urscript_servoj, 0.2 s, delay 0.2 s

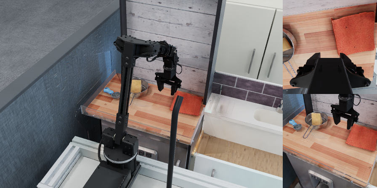R joints -3 18 13 2 55 3, 343 -13 74, 1 1 -100, -12 -99 -1, 40. Camera -516 -294 767, 72 32 -62, 40 -92 -1
servoj([-0.0487, 0.3118, 0.2277, 0.0322, 0.9677, 0.0532])
rq_move(52)

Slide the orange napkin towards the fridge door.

servoj([-0.2116, 0.4337, 0.2096, 0.0280, 0.8599, 0.1109])
rq_move(49)
